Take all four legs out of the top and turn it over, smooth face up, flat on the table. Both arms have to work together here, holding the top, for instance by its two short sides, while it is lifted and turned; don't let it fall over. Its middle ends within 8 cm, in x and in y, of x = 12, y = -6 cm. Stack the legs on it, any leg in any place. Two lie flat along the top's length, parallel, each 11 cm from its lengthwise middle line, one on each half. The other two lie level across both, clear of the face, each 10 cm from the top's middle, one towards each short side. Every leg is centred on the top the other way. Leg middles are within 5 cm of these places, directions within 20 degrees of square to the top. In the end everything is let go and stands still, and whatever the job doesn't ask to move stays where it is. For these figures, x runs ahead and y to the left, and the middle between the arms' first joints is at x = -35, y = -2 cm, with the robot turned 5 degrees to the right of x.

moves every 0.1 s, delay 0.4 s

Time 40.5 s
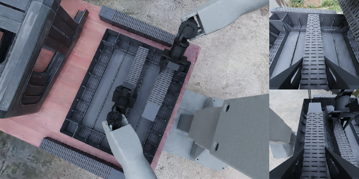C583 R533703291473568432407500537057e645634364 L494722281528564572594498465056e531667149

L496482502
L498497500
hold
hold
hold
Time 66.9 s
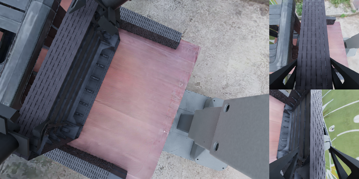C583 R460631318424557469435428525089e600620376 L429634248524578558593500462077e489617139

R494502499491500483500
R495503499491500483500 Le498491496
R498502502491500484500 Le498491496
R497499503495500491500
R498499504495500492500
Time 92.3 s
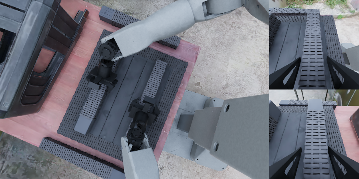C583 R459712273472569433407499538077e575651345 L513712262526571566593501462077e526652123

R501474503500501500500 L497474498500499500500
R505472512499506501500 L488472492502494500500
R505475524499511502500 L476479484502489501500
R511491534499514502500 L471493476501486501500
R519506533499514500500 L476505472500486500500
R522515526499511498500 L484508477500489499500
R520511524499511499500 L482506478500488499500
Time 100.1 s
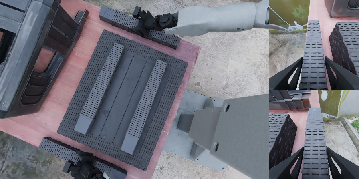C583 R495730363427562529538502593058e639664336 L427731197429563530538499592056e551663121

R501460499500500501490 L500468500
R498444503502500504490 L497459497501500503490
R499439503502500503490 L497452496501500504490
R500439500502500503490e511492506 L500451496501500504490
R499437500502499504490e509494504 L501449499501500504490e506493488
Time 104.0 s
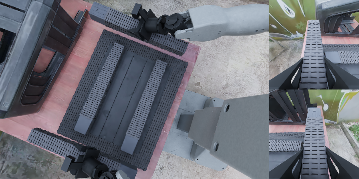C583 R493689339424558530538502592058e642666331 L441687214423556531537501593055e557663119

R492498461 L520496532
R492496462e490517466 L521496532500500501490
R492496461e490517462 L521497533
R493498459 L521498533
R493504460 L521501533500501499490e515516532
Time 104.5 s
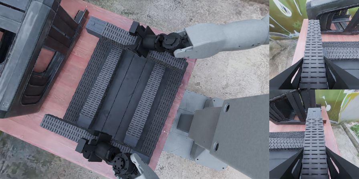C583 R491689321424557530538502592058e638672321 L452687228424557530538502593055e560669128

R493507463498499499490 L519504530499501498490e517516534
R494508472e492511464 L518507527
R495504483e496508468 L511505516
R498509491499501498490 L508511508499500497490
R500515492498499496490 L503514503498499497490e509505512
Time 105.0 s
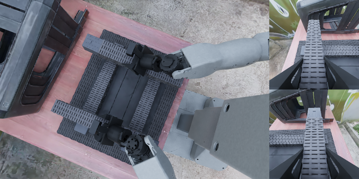C583 R489689304424558529538503593058e635677309 L460687241423557529538503592055e564675138

R500516494499500496490 L503515504498500497490e510505512
R500514494e500503485 L505511507
R499510492499499498490e500503483 L506510507500501498490
R499508492 L504509504499501498490
R500510494 L503508504
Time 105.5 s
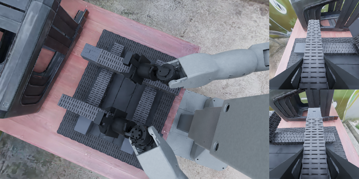C583 R487694298425560529538503593058e633680299 L464691247425560527537504593055e568678146

R500509496499500498490 L504508505499500498490e507503509
R500508495 L504508505e508504511
R500507494 L505506506
R500506495e500501490 L504504504
R500504495e500501491 L502503502
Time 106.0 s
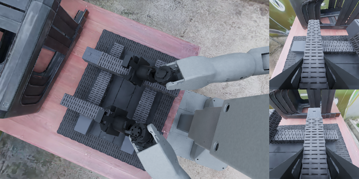C583 R486697297426562528538503593058e632681295 L464695247426562527537504593055e570679148

R501503495 L501502501
R501504496 L501502502
R501504496 L502502502
R501504496 L501502502
R500502497
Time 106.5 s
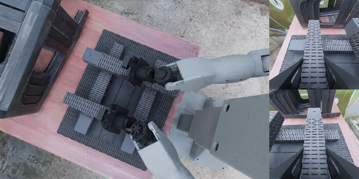C583 R486697296426562527538504593058e632681293 L466696249427563527537503593055e572680151

R500502498
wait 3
R500500500500500500529 L501500500500500500531
R500500500500500500528 L501500500500500499531
R500500499500500500521 L501500500500501499522
hold
hold
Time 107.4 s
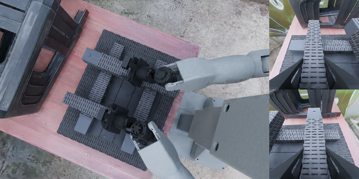C583 R486698296426562527538504593064e632681293 L466696249427563527537503593062e572680151

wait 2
R506488499501500502500 L505488497501500503500
R511476498502500505500 L509476494502500505500
R521466500504500509500 L514467485503500509500
R527462505505501511500 L517465478504500511500
R535465510506501511500e546486506 L519465469504501512500e528487462
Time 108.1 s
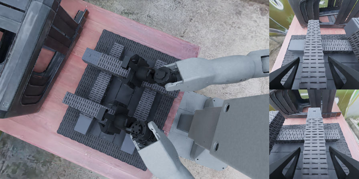C583 R486697295426562527538504593084e635681293 L466695249427563528538503593084e573679148

R539465512506500512500e551482506 L519466463504501512500e533483459
R526481507503500507500 L514481475503500507500
R512497503 L510498492
R500502501 L502504499
R498499500
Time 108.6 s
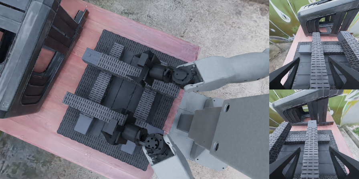C583 R499678297416544532538505593084e647677295 L472675238416544532537503593084e579676138

R498498500
R498498501
R499499500
hold
hold
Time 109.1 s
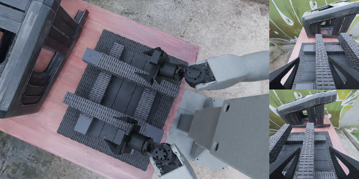C583 R503677298415542533538504593084e654674296 L476675235416543533538503593084e584673132

hold
hold
hold
hold
hold
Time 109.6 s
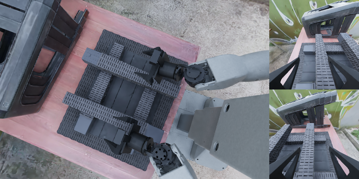C583 R502677298415542533538504593084e654674296 L475675235416543533538503593084e584673132

hold
hold
hold
hold
hold
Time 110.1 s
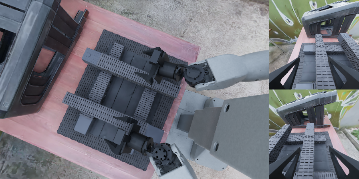C583 R502677298415542533538504593084e654674296 L475675235416543533538503593084e584673132

hold
hold
hold
hold
hold
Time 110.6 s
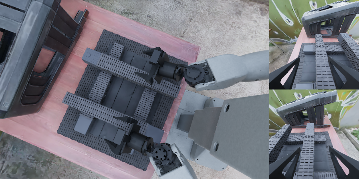C583 R502677298415542533538504593084e654674296 L475675235416543533538503593084e584673132

done
